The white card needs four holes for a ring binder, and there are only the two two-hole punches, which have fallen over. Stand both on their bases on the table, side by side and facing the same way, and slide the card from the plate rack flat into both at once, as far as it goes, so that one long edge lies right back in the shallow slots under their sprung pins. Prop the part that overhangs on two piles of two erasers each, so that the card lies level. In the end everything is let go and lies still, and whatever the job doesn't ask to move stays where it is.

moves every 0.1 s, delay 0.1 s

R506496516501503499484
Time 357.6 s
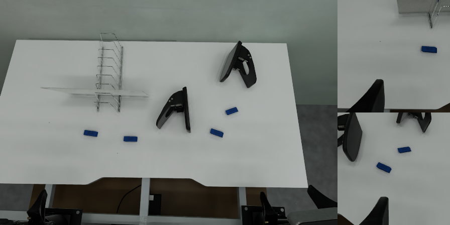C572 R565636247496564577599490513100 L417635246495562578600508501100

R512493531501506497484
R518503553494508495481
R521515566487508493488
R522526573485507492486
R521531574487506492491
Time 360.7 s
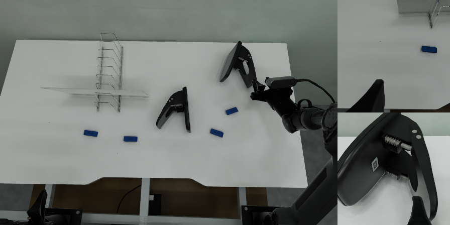C572 R583689343481546587598509517046 L417635246495562578600508501100

R487521526509500501500
R490518523508501501500
R492516521507501501500
R496510514505501500500
R497504508503501500500
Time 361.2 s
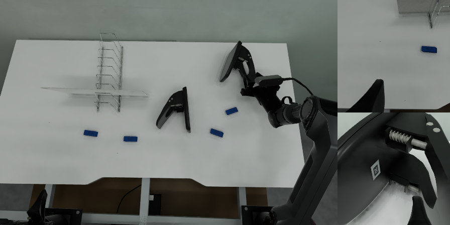C572 R578698352480536591598509518046 L417635246495562578600508501100

R498500504
R498499503
R498499502
R498500501
hold
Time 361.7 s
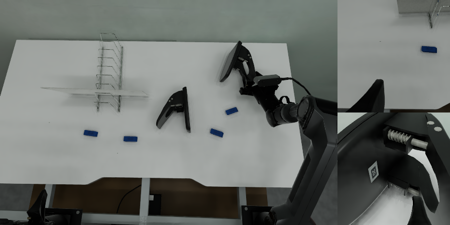C572 R578699353480534592598509518046 L417635246495562578600508501100

R498499501
hold
hold
hold
R500500500500500499460
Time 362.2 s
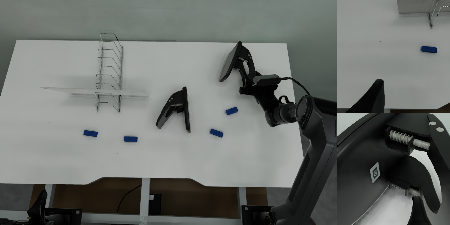C572 R578699354480534592598509518046 L417635246495562578600508501100

R501500500500500500460
R501500500500500500469
R501500500500500500487
R501500500500500500487
R501500500500500500488
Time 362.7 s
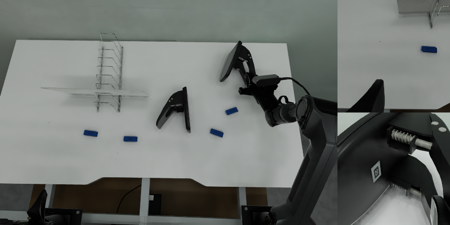C572 R578699354480534592598508518013 L417635246495562578600508501100

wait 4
R500487499497499497490
R500474499494498494490
R498465498488495485490
R495458499485492479490
R492456501484491475490
R491456502486491473490
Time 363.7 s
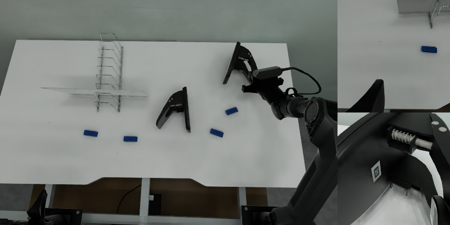C572 R579693351483554583597494523013 L417635246495562578600508501100

R490458503487492472490
R490459504489493472490
R490463504491496471490
R490465505492497471490
R491469505494499470490
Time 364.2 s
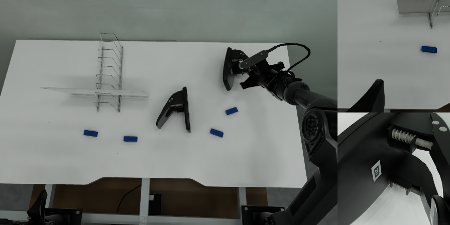C572 R575684349501576565583463541013 L417635246495562578600508501100

R492471504496500470490
R492475504497502470490
R493477504498502469490
R492479505499502470490
R492481505500502470490
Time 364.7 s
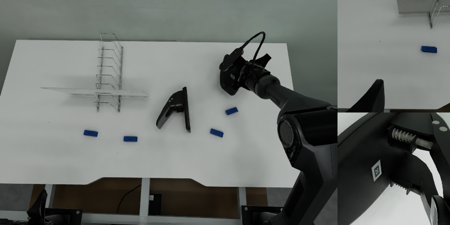C572 R572681348532577556560438550013 L417635246495562578600508501100

R492483504502502469490
R493484503502502468490
R493491503503502469490
R494497502503502470490
R497501503504502478490
